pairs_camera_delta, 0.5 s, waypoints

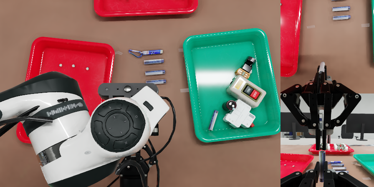R -19 106 750, -1 -99 15, 100 -1 -2, 12. L -21 94 702, 2 14 99, 100 -1 -2, 8. Camera 865, -2 -14 -99

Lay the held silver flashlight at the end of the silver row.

R: position x=+0 y=+0 z=+0 rotation rx=+0.0 ry=+0.0 rz=+0.0 grip=-12 | L: position x=+1 y=-1 z=+1 grip=-8
